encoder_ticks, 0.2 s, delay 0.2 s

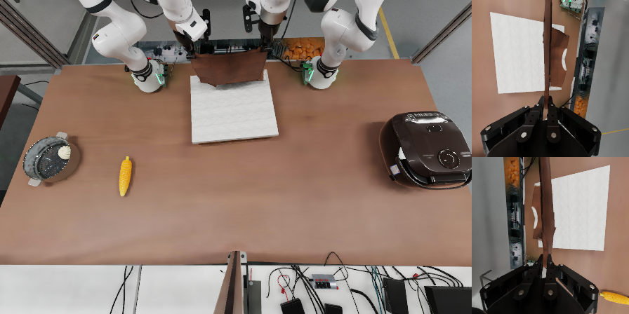R joints 43 -21 11 -119 14 89 -42, 178 -162 410, -26 -2 -97, 96 7 -26, 12. L joints -43 -21 -15 -120 -18 93 29, 155 126 416, -25 -4 -97, -96 -10 25, 12. Camera 853 20 1052, -33 -1 -94, 0 100 -1
2542,1809,2169,690,2209,3057,1576,12,1558,1807,1873,681,1847,3111,2379,12

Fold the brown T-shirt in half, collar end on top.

2525,1944,2119,749,2229,3043,1491,0,1579,1922,1927,708,1810,3112,2474,0
